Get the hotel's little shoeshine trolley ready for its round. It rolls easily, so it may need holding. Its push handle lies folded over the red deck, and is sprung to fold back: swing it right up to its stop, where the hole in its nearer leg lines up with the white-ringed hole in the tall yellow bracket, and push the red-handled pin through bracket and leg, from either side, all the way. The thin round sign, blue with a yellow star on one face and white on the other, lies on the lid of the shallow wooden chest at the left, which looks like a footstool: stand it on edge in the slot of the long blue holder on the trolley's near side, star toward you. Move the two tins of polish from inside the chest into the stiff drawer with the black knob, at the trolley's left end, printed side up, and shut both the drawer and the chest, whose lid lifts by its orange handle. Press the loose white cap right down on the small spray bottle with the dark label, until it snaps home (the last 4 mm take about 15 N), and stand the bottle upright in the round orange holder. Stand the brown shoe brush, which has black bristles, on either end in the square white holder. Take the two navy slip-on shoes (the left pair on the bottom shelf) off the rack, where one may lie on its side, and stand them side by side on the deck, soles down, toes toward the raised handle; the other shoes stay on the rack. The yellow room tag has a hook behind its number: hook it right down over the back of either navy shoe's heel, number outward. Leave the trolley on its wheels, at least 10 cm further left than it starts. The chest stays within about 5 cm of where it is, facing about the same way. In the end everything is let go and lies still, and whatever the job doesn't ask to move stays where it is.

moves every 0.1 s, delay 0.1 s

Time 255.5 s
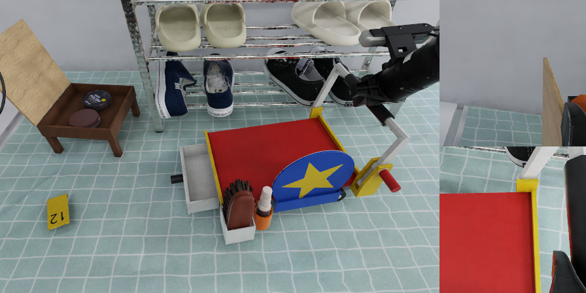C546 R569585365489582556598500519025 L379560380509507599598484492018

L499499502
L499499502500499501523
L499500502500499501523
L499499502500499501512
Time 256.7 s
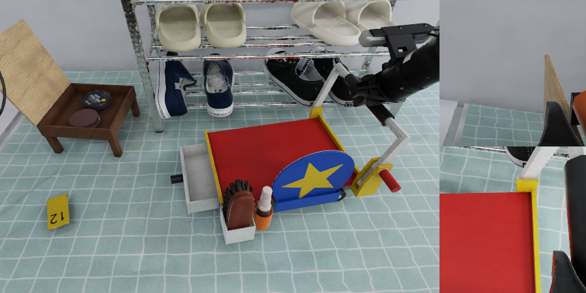C546 R569585365489582556598500519025 L378561380509508599598484493040

L500496501
L500496500
L500497500
L500497500
L500496500
L500497500
L500497500
L500497500
L500497500
L499496487
L497496474
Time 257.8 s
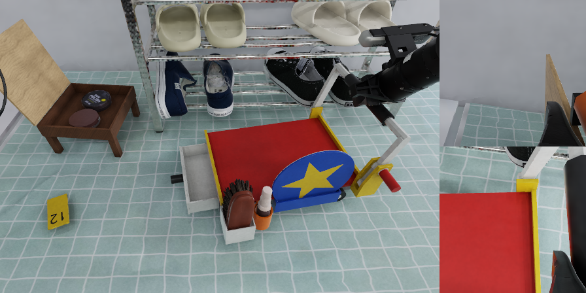C546 R569585365489582556598500519025 L378561379509509599598484493040

L500494465501499503500
L501492460502497506500
L507492466503493511500
L512492473504489515500
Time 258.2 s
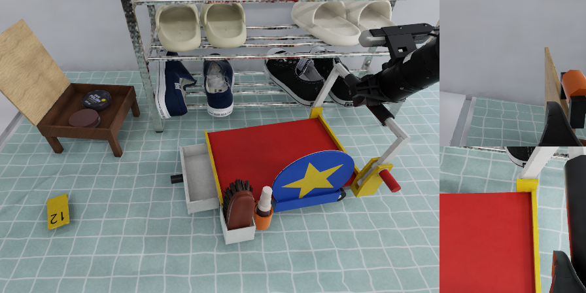C546 R569585365489582556598500519025 L379560369505509600599489496040

L512497475501486518505
L513503475498485519505
L511511480494485518500
L508516485492486517500
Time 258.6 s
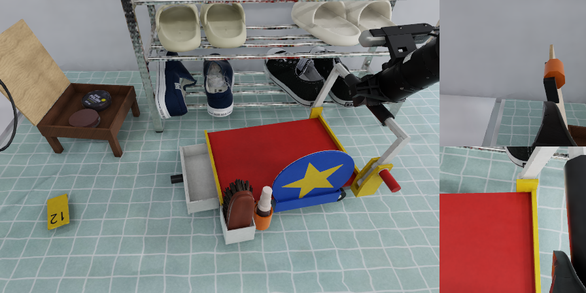C546 R569585365489582556598500519025 L383560361488509599599510511044

L505522494488488516500
L505526500485489515500
L508530502482492514500
L512534501480494513500
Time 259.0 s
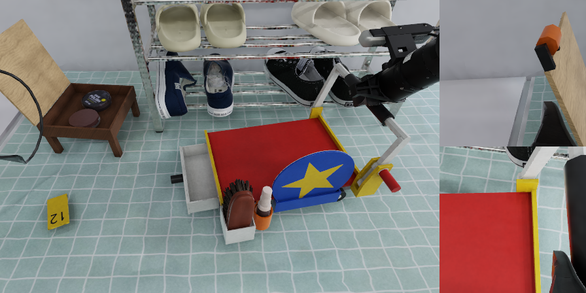C546 R569585365489582556598500519025 L386568361474521594593531519044

L517536498479498511500
L521537496478500510500
L525537493478503508500
L528537492478505507500
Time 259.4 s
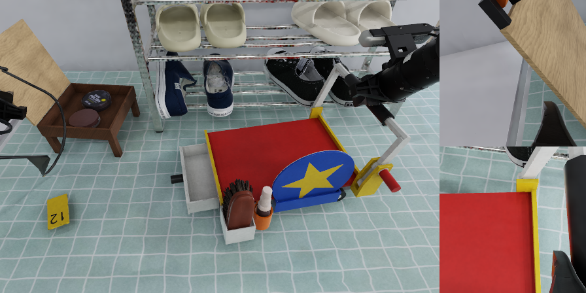C546 R569585365489582556598500519025 L392580362470541586588546510044

L520525492485503504500
L521523491485505504500
L525525490484507504500
L522521491487507503500
